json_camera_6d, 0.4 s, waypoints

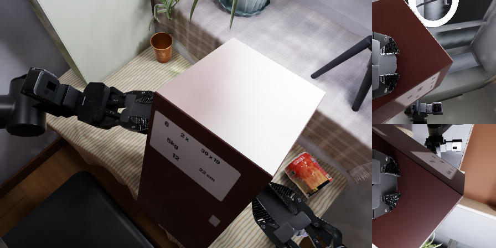R 125 111 434, -56 -72 41, 78 -63 -4, 0. L -47 -18 488, 91 13 -39, -22 95 -20, 0. Camera 768, 0 -41 -91
{"right": {"position": [0.125, 0.111, 0.434], "rotation": [-0.284, -0.293, -0.913, 0.776, -0.630, -0.039], "gripper": 0.000}, "left": {"position": [-0.047, -0.018, 0.488], "rotation": [-0.345, -0.273, -0.898, -0.221, 0.954, -0.205], "gripper": 0.000}}

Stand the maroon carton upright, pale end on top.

{"right": {"position": [0.102, 0.129, 0.432], "rotation": [-0.298, -0.253, -0.920, 0.761, -0.646, -0.068], "gripper": 0.000}, "left": {"position": [-0.062, 0.007, 0.482], "rotation": [-0.359, -0.251, -0.899, -0.225, 0.958, -0.178], "gripper": 0.000}}
